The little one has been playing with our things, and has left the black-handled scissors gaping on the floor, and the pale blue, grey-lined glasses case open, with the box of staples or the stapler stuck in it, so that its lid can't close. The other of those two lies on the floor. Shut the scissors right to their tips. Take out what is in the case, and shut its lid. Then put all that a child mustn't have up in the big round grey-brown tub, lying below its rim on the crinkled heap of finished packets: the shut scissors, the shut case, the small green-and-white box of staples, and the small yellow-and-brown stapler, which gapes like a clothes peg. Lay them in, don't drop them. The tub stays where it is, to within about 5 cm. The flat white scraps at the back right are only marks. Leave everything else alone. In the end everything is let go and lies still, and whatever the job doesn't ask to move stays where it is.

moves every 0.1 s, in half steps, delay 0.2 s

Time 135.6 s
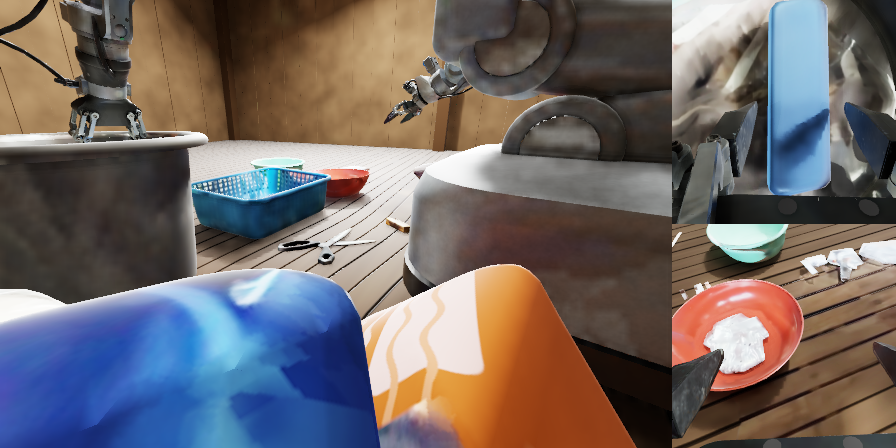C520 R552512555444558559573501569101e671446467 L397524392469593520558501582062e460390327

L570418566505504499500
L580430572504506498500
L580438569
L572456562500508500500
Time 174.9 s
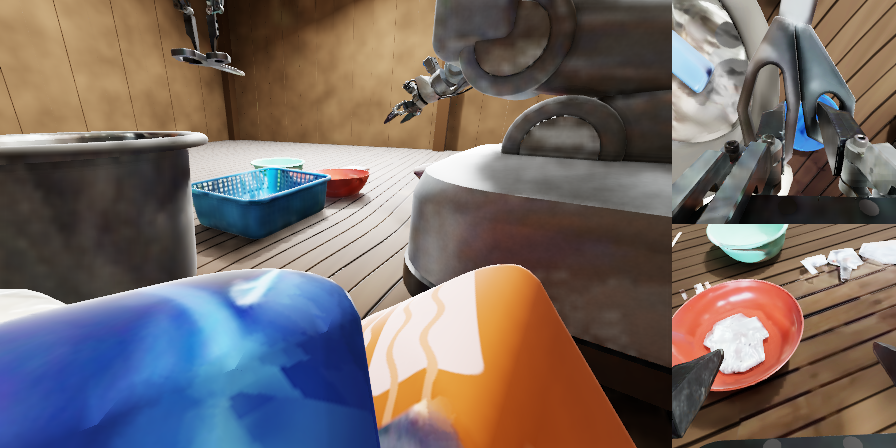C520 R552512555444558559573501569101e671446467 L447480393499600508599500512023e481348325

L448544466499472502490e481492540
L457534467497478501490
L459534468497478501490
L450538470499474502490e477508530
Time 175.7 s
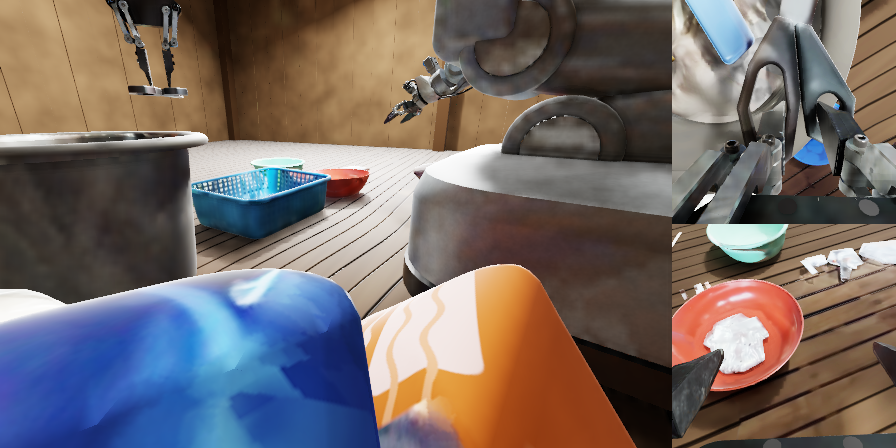C520 R552512555444558559573501569101e671446467 L429494383496600509590500544022e473351334

L457532471497480501490e479522515
L452538471500476500490e474528517
L455534470499480502490
L457534471499478502490
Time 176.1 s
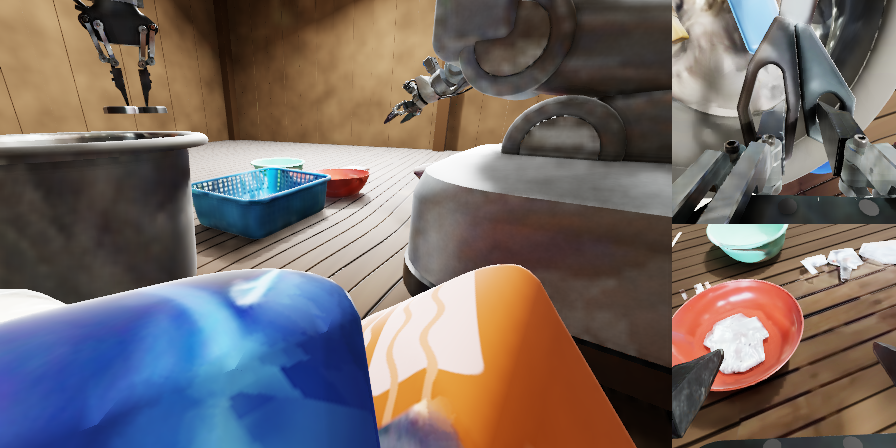C520 R552512555444558559573501569101e671446467 L422500379496600508583499556022e469355335

L451538473499474502490
L457534471497480501490
L462538475498478499490
L459548475500472500490
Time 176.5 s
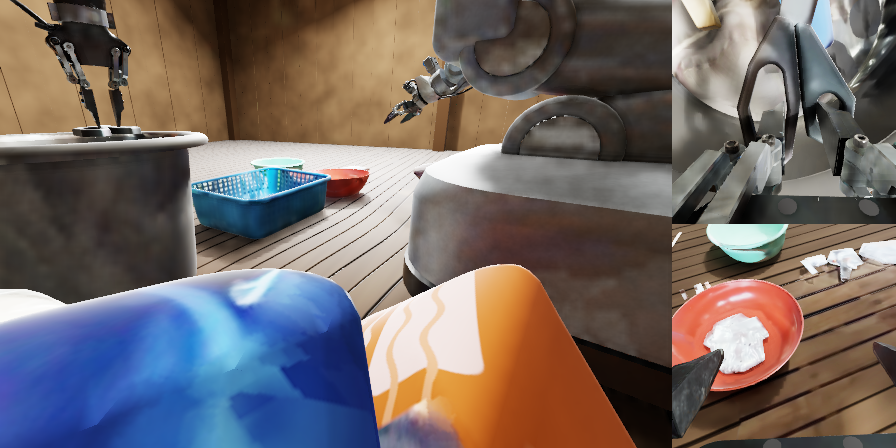C520 R552512555444558559573501569101e671446467 L412509373494600506571500571022e464363337

L465544472497478501490
L474550477497488501490
L476554486499494502490
L483552485
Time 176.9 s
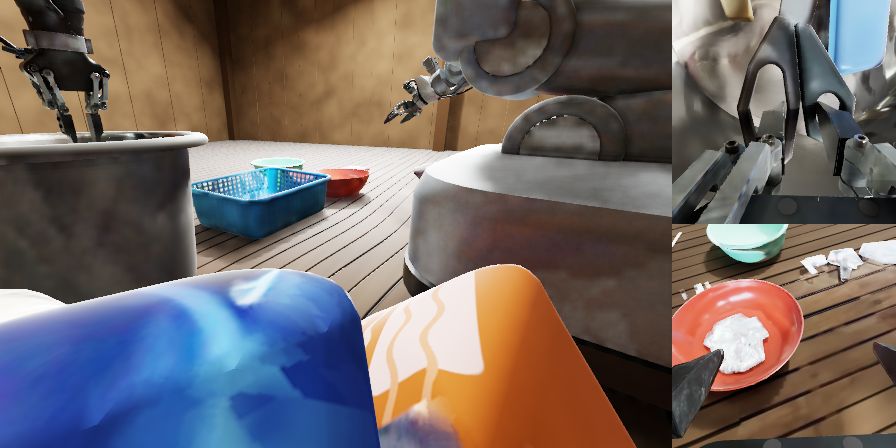C520 R552512555444558559573501569101e671446467 L405517369493600505559500581022e459370339

L489542491
L493536496
L497532498
L499526497
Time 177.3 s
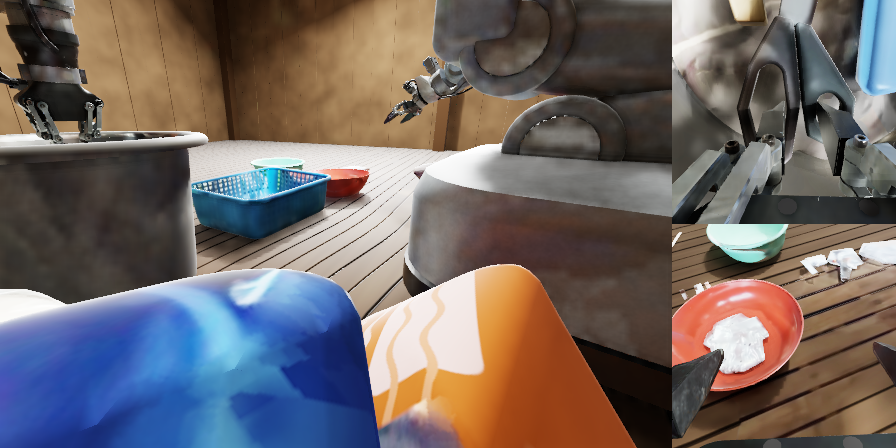C520 R552512555444558559573501569101e671446467 L402527367493600505557500582022e456378342

L499520497
L498516499e493508519
L498514499e493508519
L499514495
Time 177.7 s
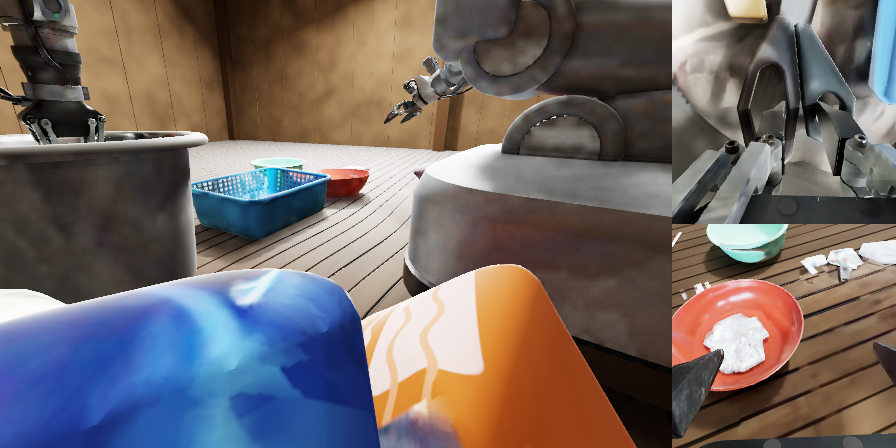C520 R552512555444558559573501569101e671446467 L402532367493600505557500582022e454382344

L501516491
L500514496
L500506500
hold
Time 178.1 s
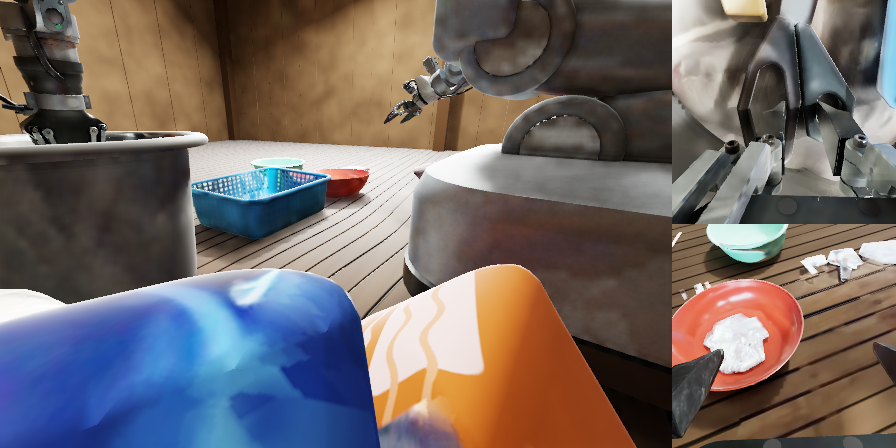C520 R552512555444558559573501569101e671446467 L402535366493600505557500582022e453383347

hold
hold
L500502500500498500514
L500502500500498500511
L501500498500500500507
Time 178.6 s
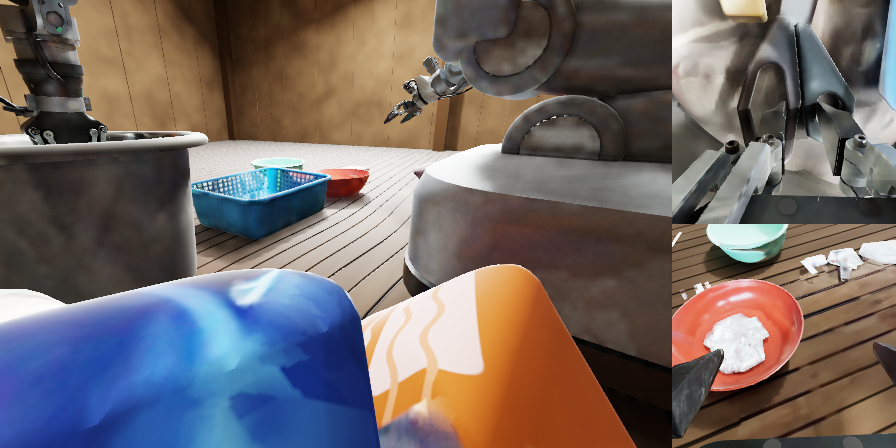C520 R552512555444558559573501569101e671446467 L402535367493600505557500582023e453384347

hold
hold
hold
hold
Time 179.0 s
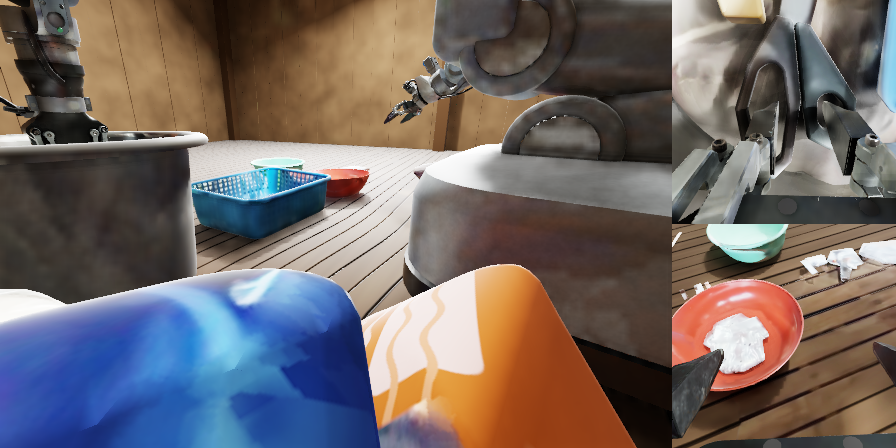C520 R552512555444558559573501569101e671446467 L402535367493600505557500582032e453384347

hold
L501470498
L501442498
L487414513505500508500
L479402527509500512500
L471400541515500518500
L461406549518500525500e543466425
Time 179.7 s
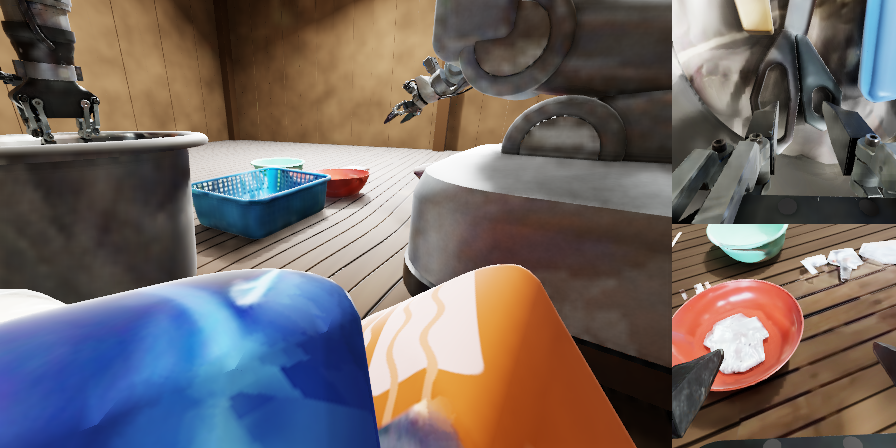C520 R552512555444558559573501569101e671446467 L400522368489599507556501583032e457375341

L467424543515500521500e538484429
L476436544516502517500
L483462527508502510500
L498488508
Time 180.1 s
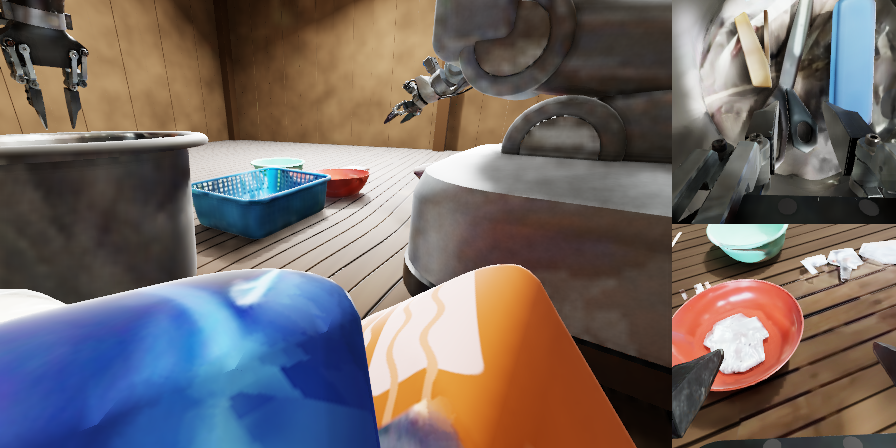C520 R552512555444558559573501569101e671446467 L394507374476596515556501583032e464368330

hold
hold
hold
hold
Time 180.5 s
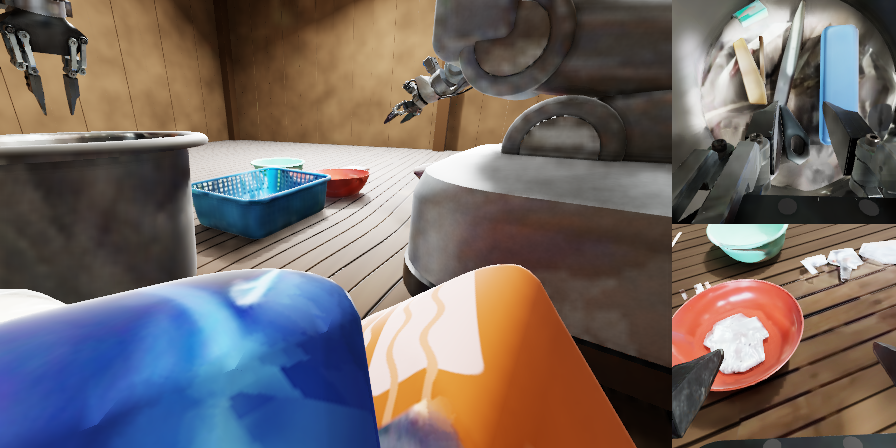C520 R552512555444558559573501569101e671446467 L391502378472594519557500582032e466367328

hold
hold
hold
hold
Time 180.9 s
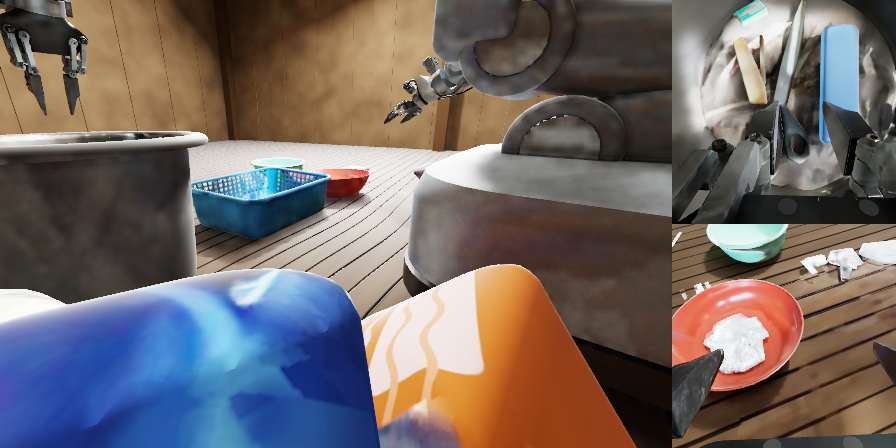C520 R552512555444558559573501569101e671446467 L391502378472594519557500582032e466367328

hold
hold
hold
hold
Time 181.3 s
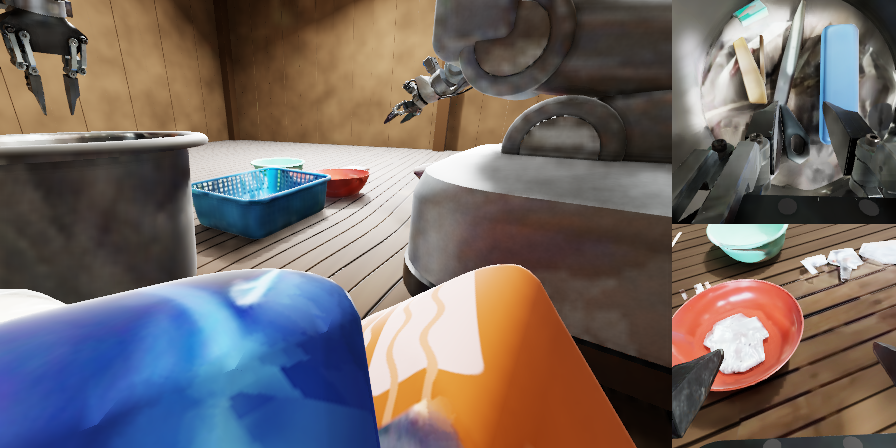C520 R552512555444558559573501569101e671446467 L391502378472594519557500582032e466367328

hold
hold
hold
hold
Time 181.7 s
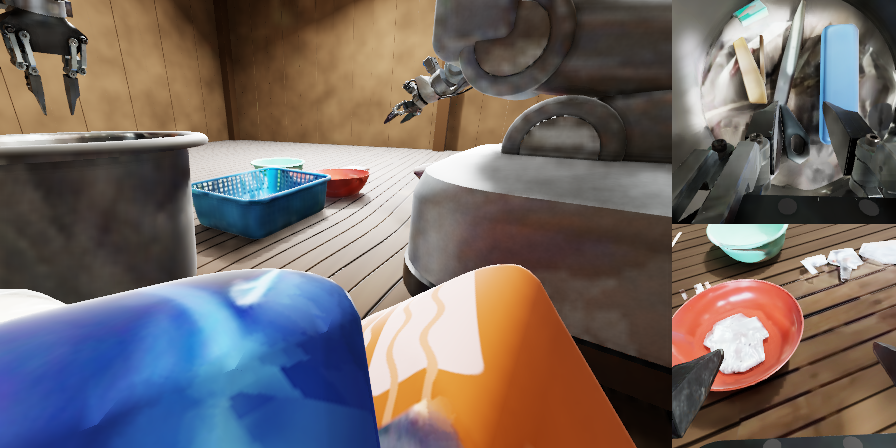C520 R552512555444558559573501569101e671446467 L391502378472594519557500582032e466367328

done
